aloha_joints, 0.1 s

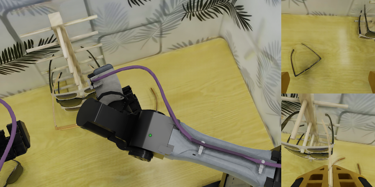R joints 53 87 86 -50 35 33, 306 20 279, 77 7 -64, 11 -99 3, 1. L joints 13 76 97 -83 5 10, 268 280 315, 48 2 -88, 4 -100 -1, 93. Camera 43 26 1056, 29 -10 -95, -32 -95 0
[0.232, 1.324, 1.698, -1.455, 0.086, 0.178, 1.00, 0.923, 1.513, 1.500, -0.876, 0.608, 0.573, 0.01]

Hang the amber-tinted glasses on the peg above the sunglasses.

[0.232, 1.324, 1.698, -1.455, 0.086, 0.178, 1.00, 0.920, 1.518, 1.529, -0.853, 0.630, 0.561, 0.00]
